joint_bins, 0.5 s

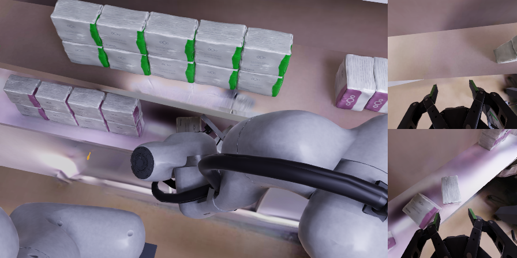R joints 67 22 -3 -125 -50 129 136, 340 107 84, 51 -34 -79, -55 -84 1, 81. L joints 7 -35 41 -135 1 128 46, 347 658 404, 48 0 -88, 2 -100 1, 88. Camera -120 53 1046, 49 10 -87, 21 -98 0

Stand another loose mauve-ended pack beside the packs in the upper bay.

127 133 127 133 128 129 129 232 128 128 128 128 128 128 128 255
